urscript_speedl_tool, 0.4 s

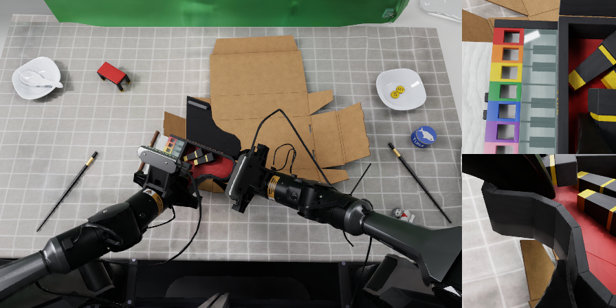R -25 717 222, -76 50 42, 39 -18 91, 55. L -112 713 208, 34 72 60, 91 -9 -41, 14. Camera 856, -2 94 34, 100 2 0

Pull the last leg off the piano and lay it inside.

speedl(in_tool([-0.001, -0.002, 0.000, 0.00, 0.00, 0.00]), a=5) # right
rq_move(152) # right
speedl(in_tool([-0.001, 0.000, 0.000, 0.00, 0.00, 0.00]), a=5) # left
rq_move(255) # left
